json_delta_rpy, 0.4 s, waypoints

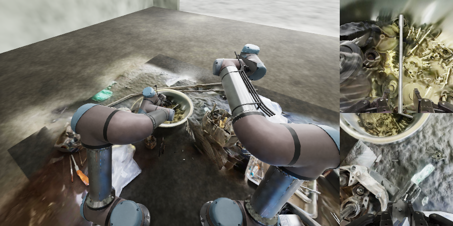R 609 -355 307, 0 10 -99, 89 -44 -5, 25. L 684 68 64, 23 -24 -94, -72 -70 0, 40. Camera -57 27 911, 66 -2 -75, -3 -100 0

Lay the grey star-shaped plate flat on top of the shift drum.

{"right": {"position": {"x": -82.3, "y": 49.8, "z": -9.2}, "rotation": {"roll": 3.2, "pitch": 2.9, "yaw": -9.1}, "grip": 0.00}, "left": {"position": {"x": -26.1, "y": 12.6, "z": 124.5}, "rotation": {"roll": -0.1, "pitch": -0.1, "yaw": 0.0}, "grip": 0.45}}
